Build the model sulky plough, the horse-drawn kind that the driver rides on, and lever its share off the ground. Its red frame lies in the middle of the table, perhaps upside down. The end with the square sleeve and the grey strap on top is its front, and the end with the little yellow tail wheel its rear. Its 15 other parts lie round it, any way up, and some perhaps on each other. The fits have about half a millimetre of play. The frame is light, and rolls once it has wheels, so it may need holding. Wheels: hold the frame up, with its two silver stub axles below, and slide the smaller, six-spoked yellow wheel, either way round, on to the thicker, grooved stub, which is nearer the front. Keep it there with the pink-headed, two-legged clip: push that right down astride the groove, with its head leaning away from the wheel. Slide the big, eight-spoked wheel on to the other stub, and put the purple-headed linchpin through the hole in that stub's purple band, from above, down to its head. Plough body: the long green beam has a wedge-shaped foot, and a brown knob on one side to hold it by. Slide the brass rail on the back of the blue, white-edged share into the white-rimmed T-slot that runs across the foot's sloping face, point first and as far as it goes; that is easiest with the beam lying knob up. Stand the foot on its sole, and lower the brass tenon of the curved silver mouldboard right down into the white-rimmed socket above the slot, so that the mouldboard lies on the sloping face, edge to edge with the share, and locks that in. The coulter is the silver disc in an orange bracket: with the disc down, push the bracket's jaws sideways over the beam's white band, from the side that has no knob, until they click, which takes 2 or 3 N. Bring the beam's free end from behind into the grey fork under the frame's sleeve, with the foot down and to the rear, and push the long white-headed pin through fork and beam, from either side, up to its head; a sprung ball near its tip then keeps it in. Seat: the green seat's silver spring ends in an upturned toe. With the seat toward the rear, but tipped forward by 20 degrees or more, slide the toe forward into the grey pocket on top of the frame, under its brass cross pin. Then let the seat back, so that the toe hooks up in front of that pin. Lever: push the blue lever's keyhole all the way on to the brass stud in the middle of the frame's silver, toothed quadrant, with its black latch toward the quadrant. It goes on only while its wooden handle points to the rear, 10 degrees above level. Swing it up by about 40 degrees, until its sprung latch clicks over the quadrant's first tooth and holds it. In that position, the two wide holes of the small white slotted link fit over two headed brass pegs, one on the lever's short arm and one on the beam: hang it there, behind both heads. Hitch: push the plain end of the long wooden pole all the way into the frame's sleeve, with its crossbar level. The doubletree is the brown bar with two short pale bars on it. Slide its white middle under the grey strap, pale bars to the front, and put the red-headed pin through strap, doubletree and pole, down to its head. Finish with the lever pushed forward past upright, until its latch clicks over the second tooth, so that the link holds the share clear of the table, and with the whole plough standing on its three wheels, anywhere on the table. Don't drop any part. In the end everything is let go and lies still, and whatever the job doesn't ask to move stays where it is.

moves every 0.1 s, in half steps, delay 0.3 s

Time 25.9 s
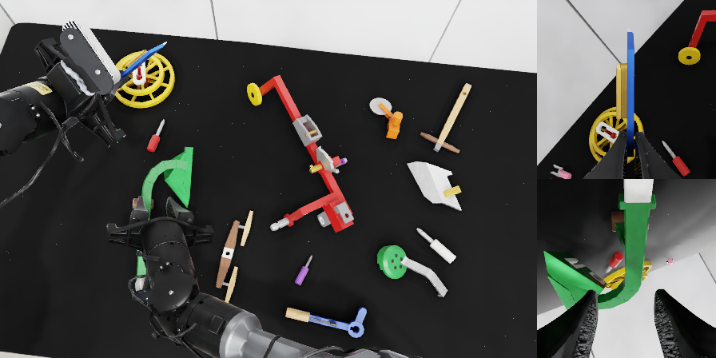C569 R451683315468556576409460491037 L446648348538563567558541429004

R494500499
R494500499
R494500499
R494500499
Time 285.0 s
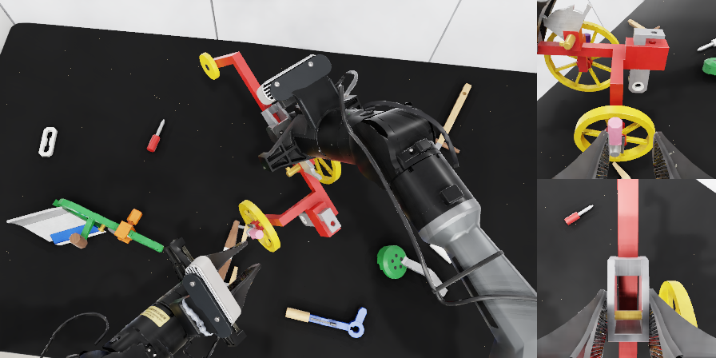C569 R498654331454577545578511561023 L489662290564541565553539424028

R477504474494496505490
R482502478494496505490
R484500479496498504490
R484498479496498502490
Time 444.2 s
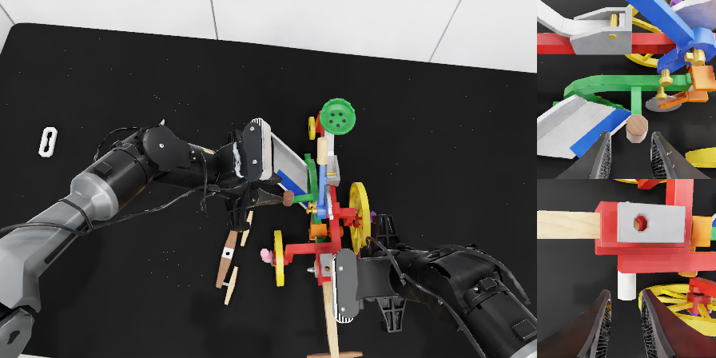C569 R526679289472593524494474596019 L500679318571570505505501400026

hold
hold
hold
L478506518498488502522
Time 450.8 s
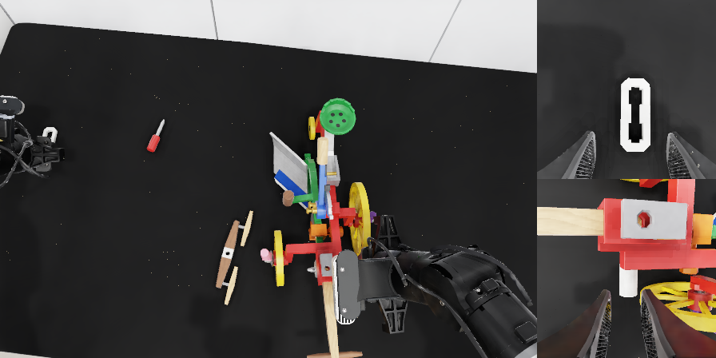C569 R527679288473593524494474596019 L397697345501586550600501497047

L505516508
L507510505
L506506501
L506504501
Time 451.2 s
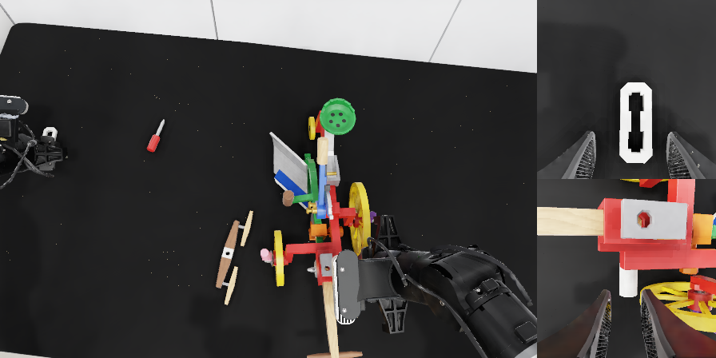C569 R527679288473593524494474596019 L397700346501586550600501497047

L506504499
L506504499
L504504500
L502504500
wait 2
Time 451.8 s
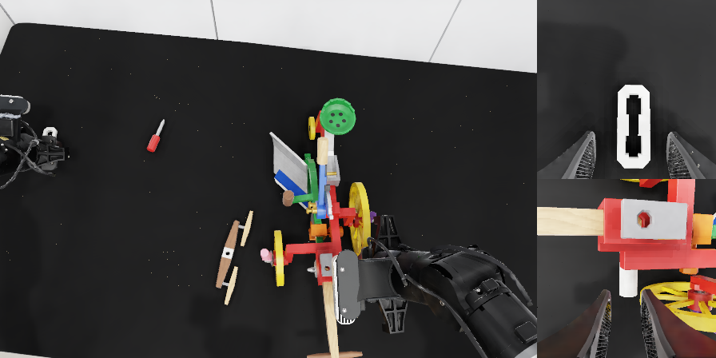C569 R527679288473593524494474596019 L398700347502586550600500496047

hold
L500500500502500500460
L500500500500502500460
L500500500500500500468
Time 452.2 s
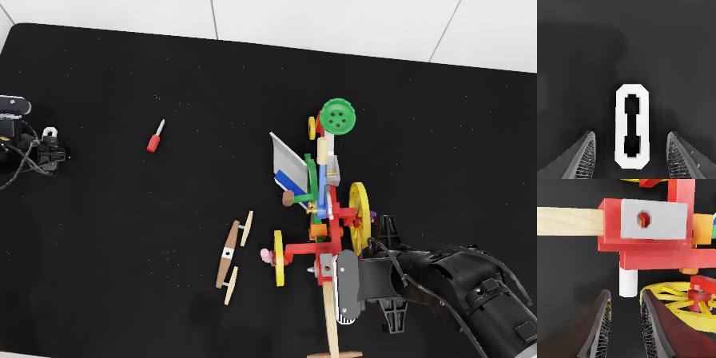C569 R527679288473593524494474596019 L398701347502587550600500496047

L500502498500500500480
L500502498500500500480
L500502498500500500480
hold
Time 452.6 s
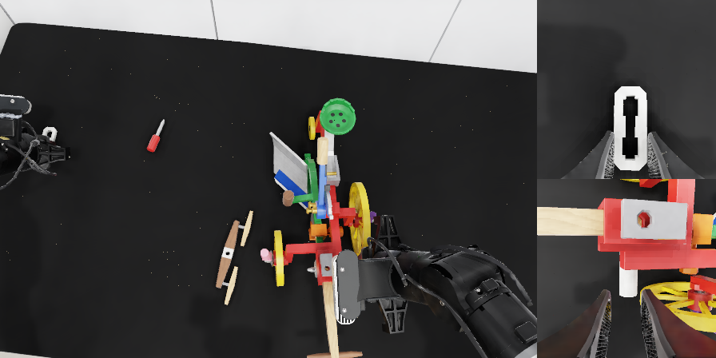C569 R527679288473593524494474596019 L398701347502586551600500496021

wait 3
L500482496
L500462498
L518456496497494490490
L536456499498488482490
L560466500495482472490
L576476499495478464490
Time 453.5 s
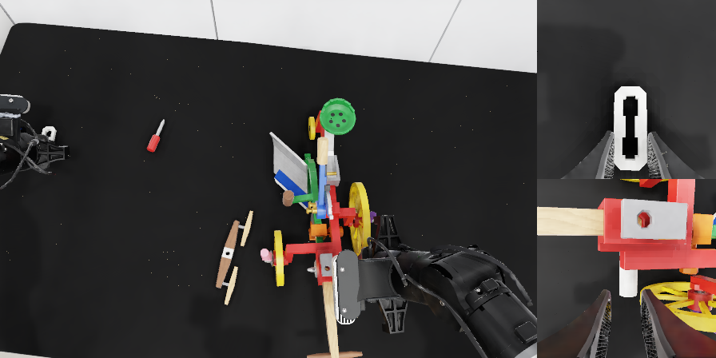C569 R527679288473593524494474596019 L399700347502586551600499496021

L584480498492474461490
L586478496492472459490
L588476494490472457490
L588474492490472457490
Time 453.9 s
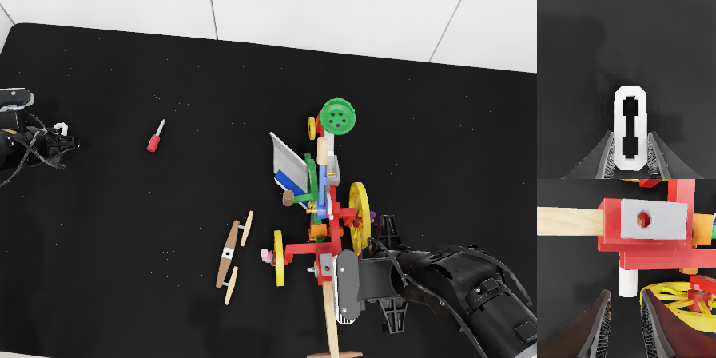C569 R527679288473593524494474596019 L406695346508587549599488505021

L587474490488472457490
L589474488486474459490
L589474484484474459490
L589474482482476459490
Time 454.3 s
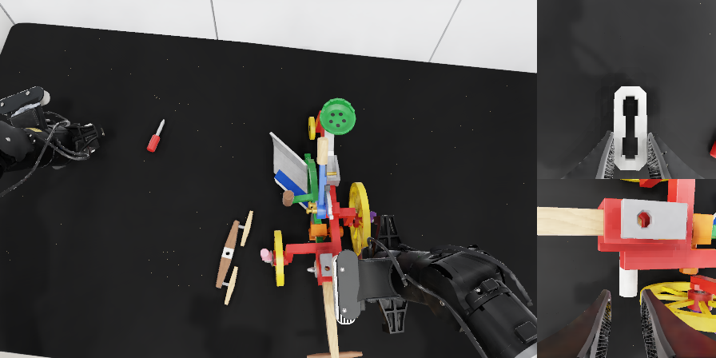C569 R527679288473593524494474596019 L421694345521586547591465524021

L588472480480476458490
L588470476478476458490
L588466474476476460490
L588466474476478460490
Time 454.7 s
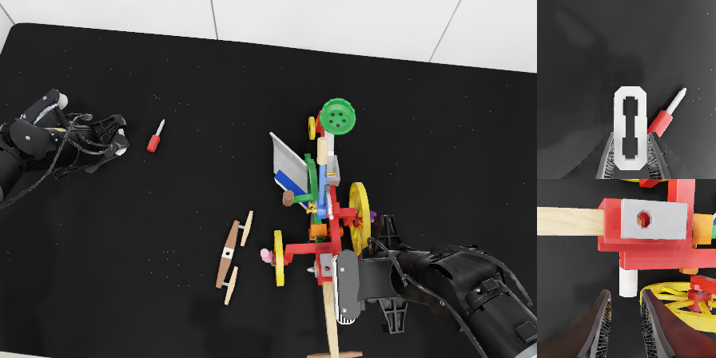C569 R527679288473593524494474596019 L433692343531584544578451539021

L588464472474480460490
L588462470474480460490
L587460466472480462490
L587458464472482462490
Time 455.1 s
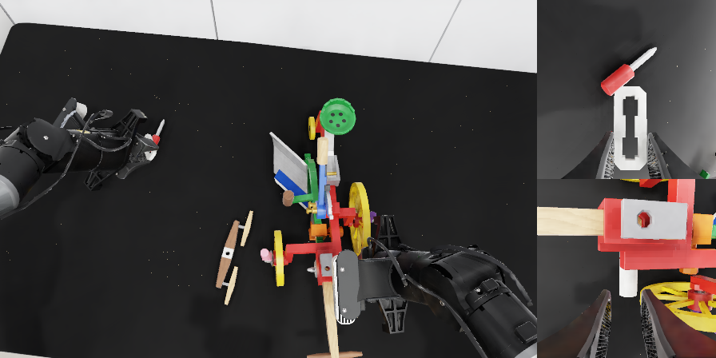C569 R527679288473593524494474596019 L447689339542582539560443556021

L585458460468484463490
L582458458468484463490
L580458456467486465490
L580454454465486465490
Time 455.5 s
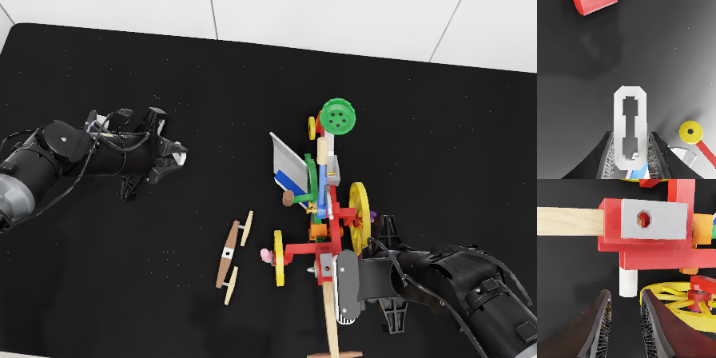C569 R527679288473593524494474596019 L462684334555577533537442573021

L578454451463486467490
L578452449463488467490
L576450449463490467490
L575448447461490468490
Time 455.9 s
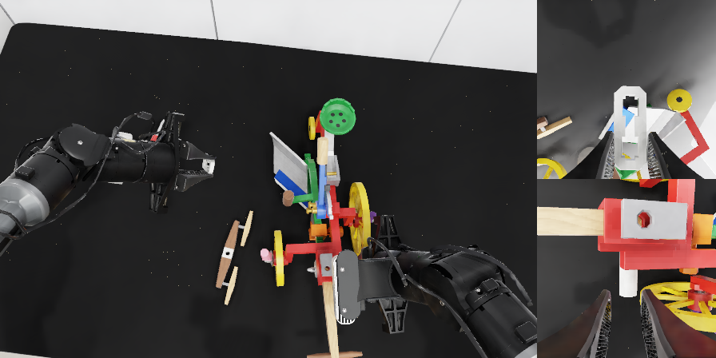C569 R527679288473593524494474596019 L474680328565571525519452585021

L579458446461492470490
L584466448459492472490
L565476462470496479490
L565482460468496479490
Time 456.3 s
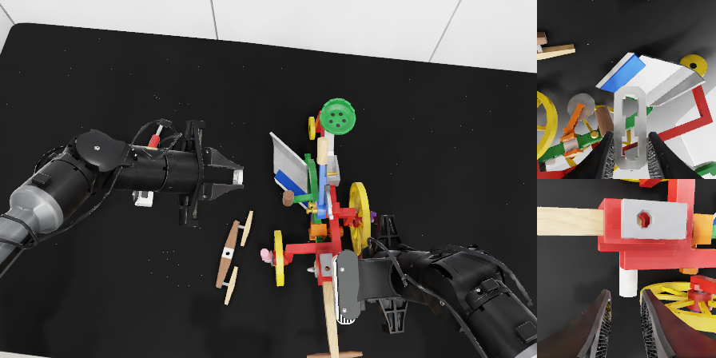C569 R527679288473593524494474596019 L486675321574565518505468595021

L565486460468496481490
L557486465472498483490
L542496472479500488490
L530504481483500490490
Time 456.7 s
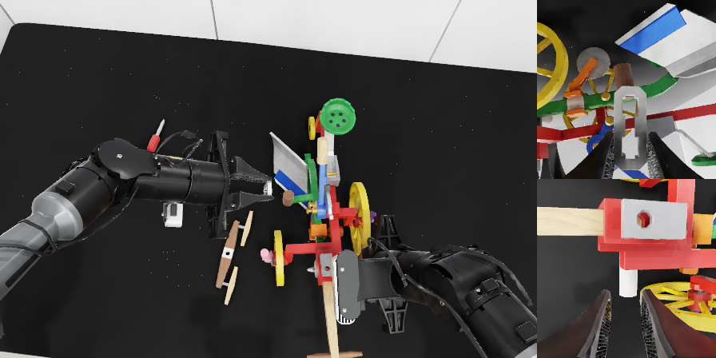C569 R527679288473593524494474596019 L496672315581558511497485599021

L521514486489500493490
L513520491491502495490
L510524495
L510524499
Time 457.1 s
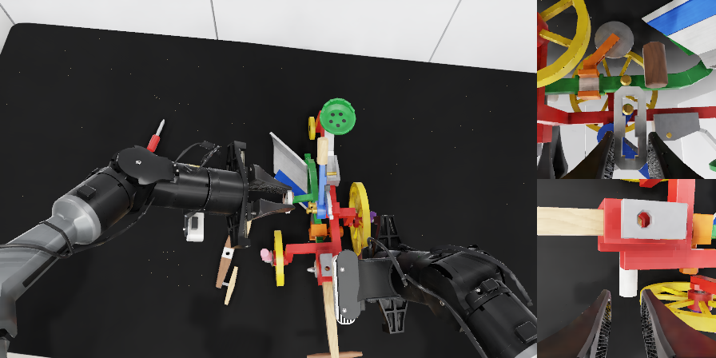C569 R527679288473593524494474596019 L503672311584554507494496600021

L510520499
L508516499
L510512499
L512512499
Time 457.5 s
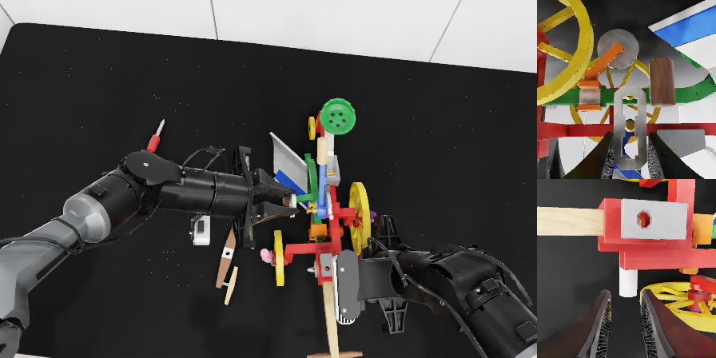C569 R527679288473593524494474596019 L504676311585553506494499600021

L512508499
L514502499
L516498499
L514498497
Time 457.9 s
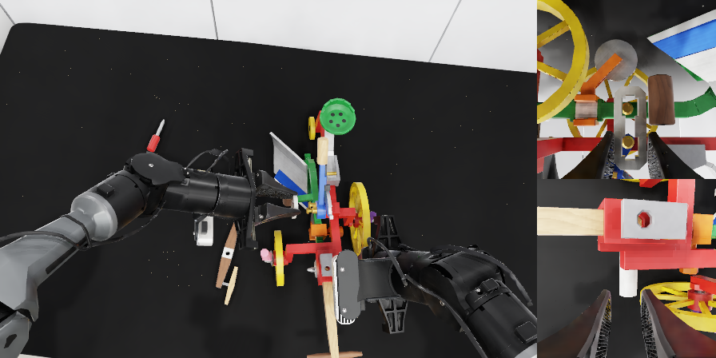C569 R527679288473593524494474596019 L505679312585553505494499600021

L510498497
L508496499
L506496499
L506494499
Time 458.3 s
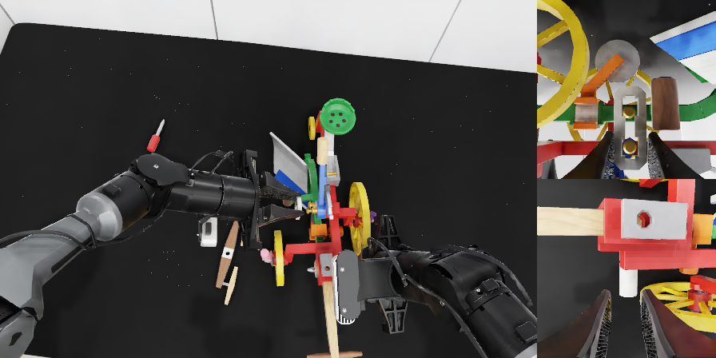C569 R527679288473593524494474596019 L506680311585553505495499600021

L506496499
L504496500
L504494500
L502496500
L502496498
hold
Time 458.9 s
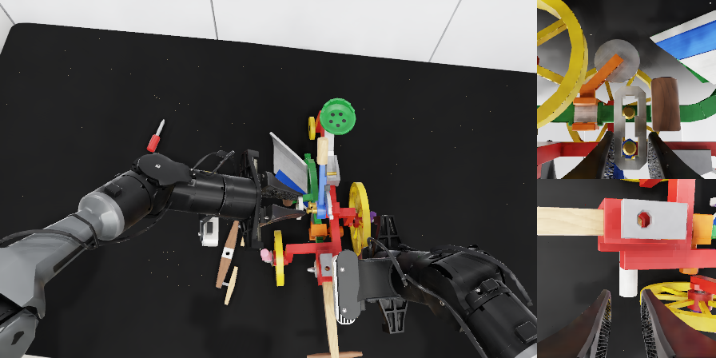C569 R527679288473593524494474596019 L507680312585553505495499600021

hold
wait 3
L502498498496502500490
L504498500492502503490
L506498499492502503490
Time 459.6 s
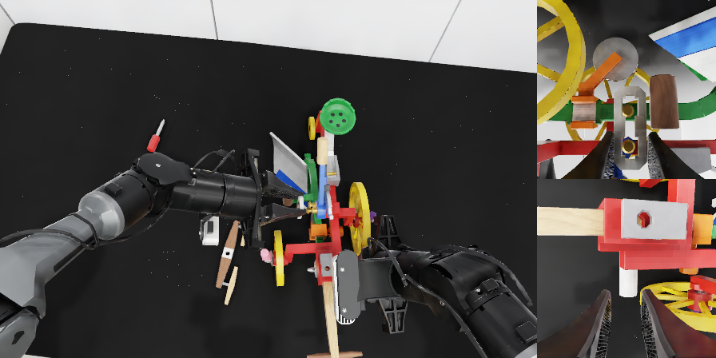C569 R527679288473593524494474596019 L507680312585553505495499600021

L504502500
L502506498
L500506498
L500506498
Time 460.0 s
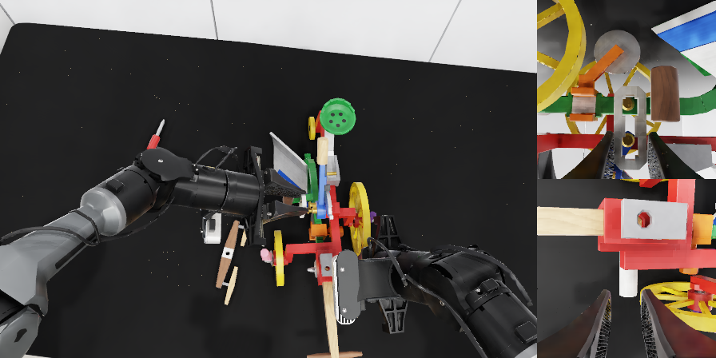C569 R527679288473593524494474596019 L508678312585553503495502600021

L498504498
L498504500
hold
hold
hold
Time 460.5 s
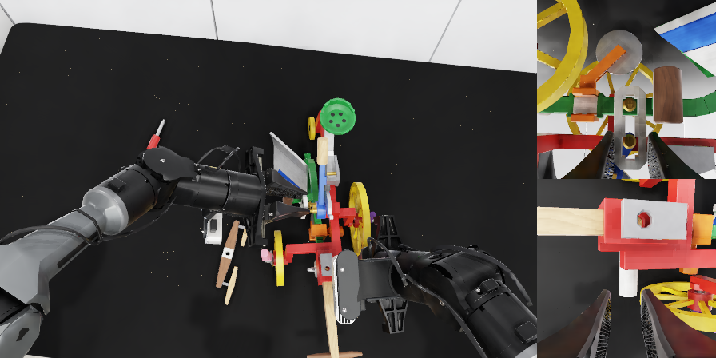C569 R527679288473593524494474596019 L508679312585553502496503600021

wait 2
L502500500
L504502502
L506502501
L506500499
L506500499
L508500501
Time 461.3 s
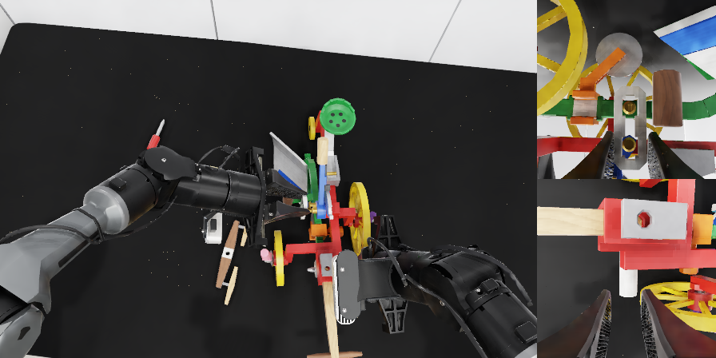C569 R527679288473593524494474596019 L508679312584554502496503600021

L508500501
L508500501
L504500502
L504500502
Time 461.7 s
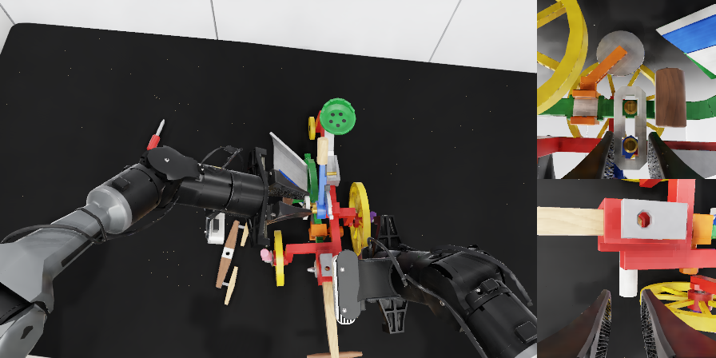C569 R527679288473593524494474596019 L509679312584553501497503600021

L504502502
hold
hold
hold
hold
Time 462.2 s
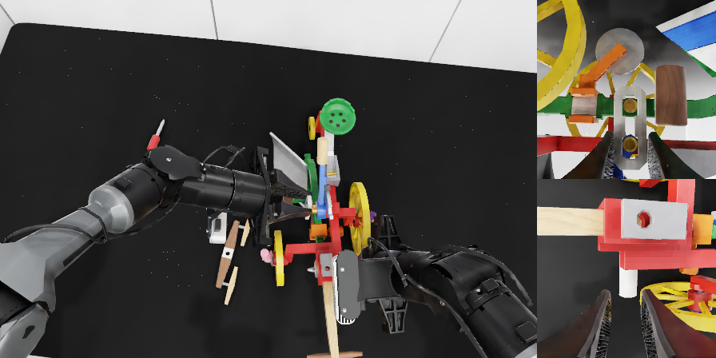C569 R527679288473593524494474596019 L510679312585553501497503600021

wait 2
L506500501
L510498503
L510498503
L506498501
hold
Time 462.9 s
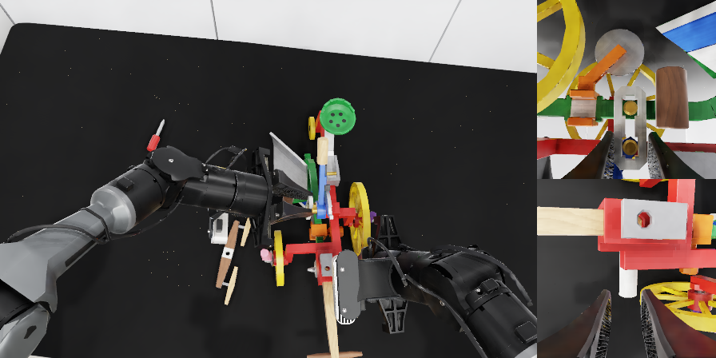C569 R527679288473593524494474596019 L511680312584554502496503600021

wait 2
L500502502
L500506502502498500490
L500506502
L500506500
L500504498
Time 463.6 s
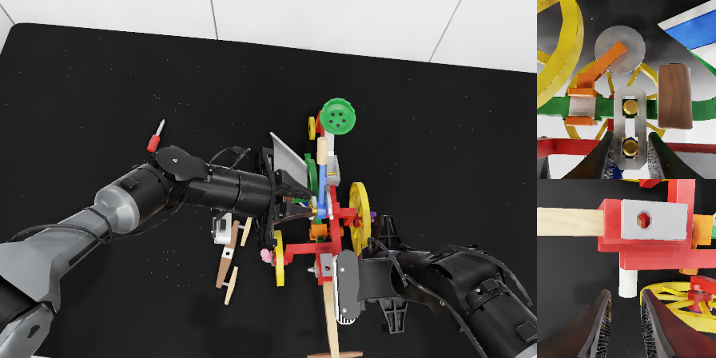C569 R527679288473593524494474596019 L512679312584554501496503600021

L500504498
L498504498
L498504498
L500504498
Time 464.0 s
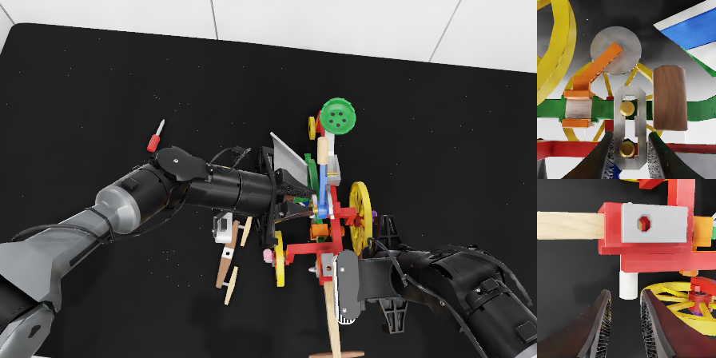C569 R527679288473593524494474596019 L512680312584554503496502600021

L498504498
L498504498
hold
hold
hold
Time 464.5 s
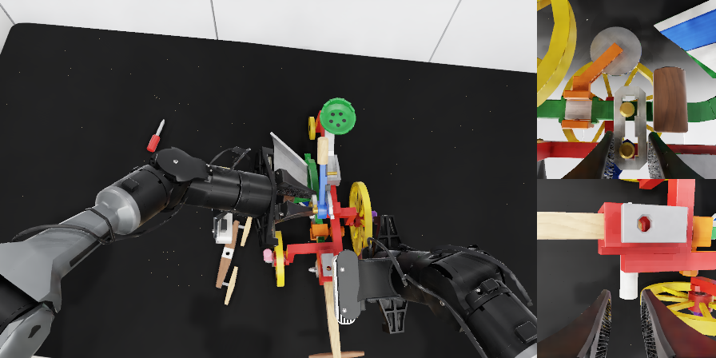C569 R527679288473593524494474596019 L512680312584553503495502600021

hold
L500500498498500500514
L500500498498500500510
L500500500500500500508
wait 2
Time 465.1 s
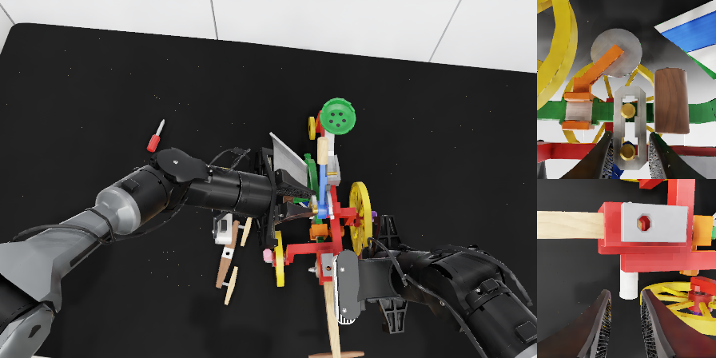C569 R527679288473593524494474596019 L512680312584554503495502600027

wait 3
L492494499
L482488500
L466478499
L452466499
L462470500
L480482498
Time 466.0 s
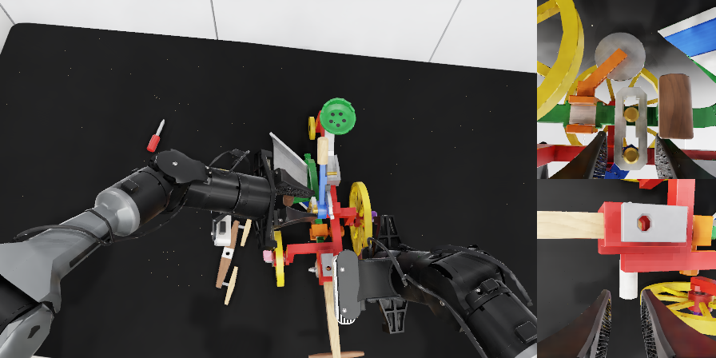C569 R527679288473593524494474596019 L511681312584554502495503600031

L492492497
L495494494
L496494496
L498492496
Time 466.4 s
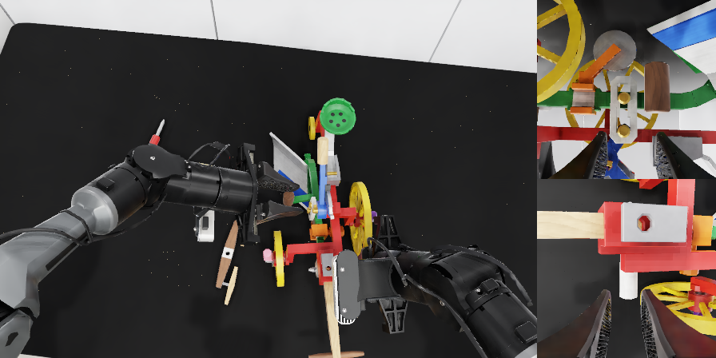C569 R527679288473593524494474596019 L506677313584553504494502600031

L498494496
L498496498
hold
hold
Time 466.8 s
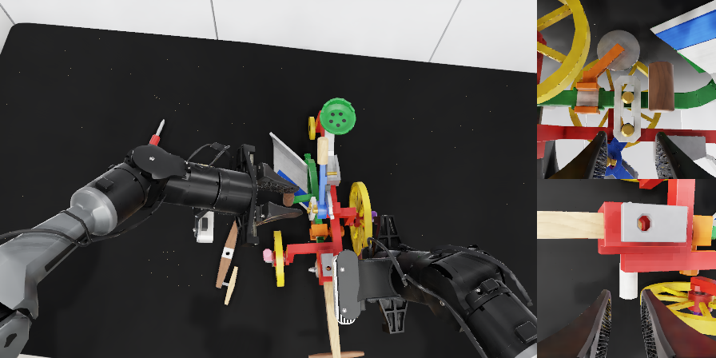C569 R527679288473593524494474596019 L505677312584553503495502600031

hold
hold
R504498500 L497486490509510507523
R506496499 L494472478517522514523
R508496499 L488462477526528520512
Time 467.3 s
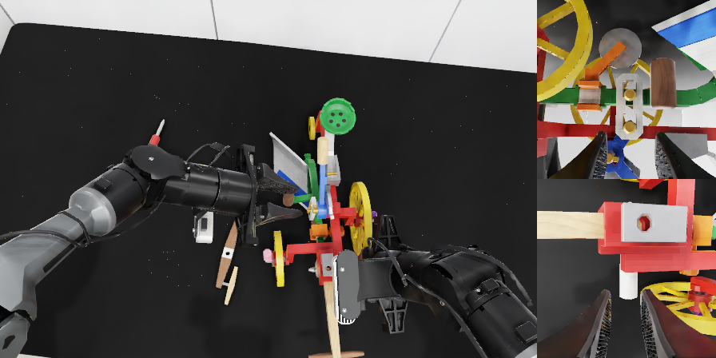C569 R527679288473593524494474596019 L505676312585553503496502600031

R510496497 L486456477530530521500
R510496497 L482458480530530523500
R510496495 L480462482530528525500
R510498495 L482466482530528525500
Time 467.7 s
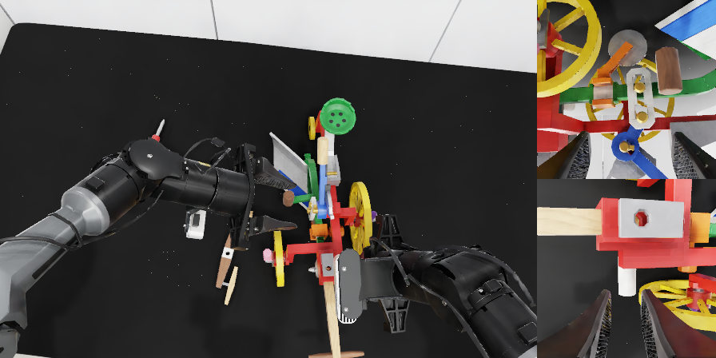C569 R527679288473593524495474596019 L503673309580560499507494600053

R510498495 L486470479530530525500
R510498495 L484470479530530525500
R509498493 L482470484532530525500
R507498493 L480474484532530523500
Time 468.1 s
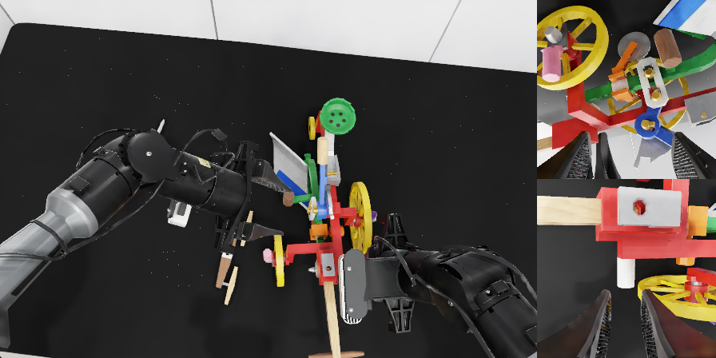C569 R529678289473593525494473596019 L499667305570571496525480595053

R507500493 L482480484532530523500
R507500491 L484488483532530523500
R507498491 L484490483532530523500
R507500491 L485488485534532523500
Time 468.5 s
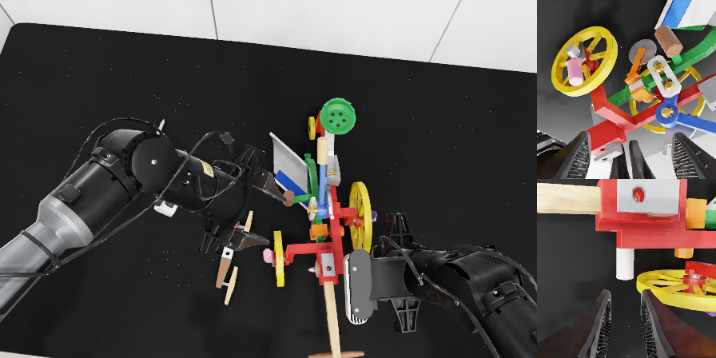C569 R530677289473593525494473596019 L496663301558581497544471585053

R507500491 L483486490534532523500
R507500491 L485498487534532523500
R507500491 L485510485532532525500
R507500491 L485518485532532525500
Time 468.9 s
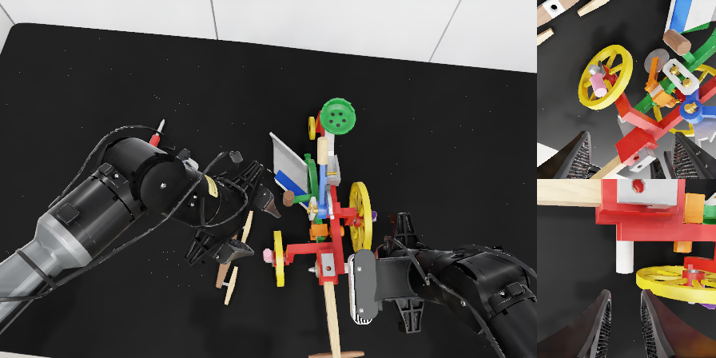C569 R532676288473593525494472596019 L492663297546589502562467571053

R507500489 L485524485532534525500
R507500489 L485526487532534523500
R509500489 L487526491534534521500
R509502489 L489532491534532521500
